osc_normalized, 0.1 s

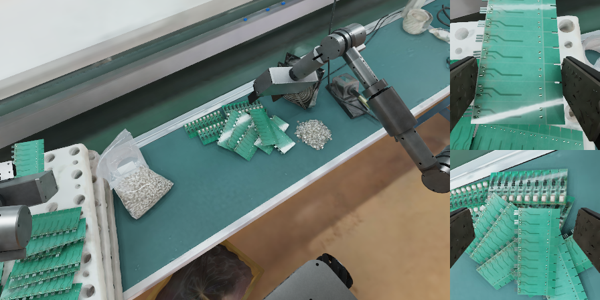R 619 -229 123, 45 15 -88, -26 -92 -29, 78. L 671 406 243, 63 -10 -77, -29 -95 -11, 60. Camera 217 215 810, 40 -30 -86, -59 -80 0

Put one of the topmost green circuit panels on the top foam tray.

[0.010, 0.012, -0.031, 0.000, -0.010, 0.000, -1.00, 0.005, -0.001, -0.035, 0.001, -0.005, -0.005, -0.40]
